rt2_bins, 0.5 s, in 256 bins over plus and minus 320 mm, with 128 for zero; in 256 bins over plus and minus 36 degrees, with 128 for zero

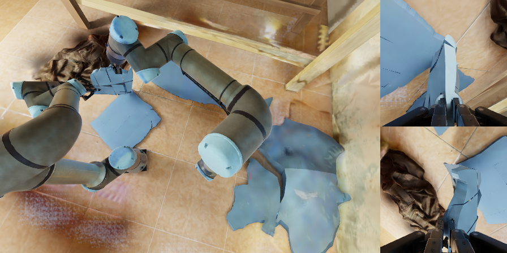R 415 268 391, 32 48 -82, -90 -10 -42, 9. L 417 436 209, 39 -68 -62, 91 21 35, 11. Camera -113 -10 980, 30 -8 -95, -11 -99 5

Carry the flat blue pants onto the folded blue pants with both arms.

0 118 126 123 126 132 130 255 119 126 123 132 114 128 255
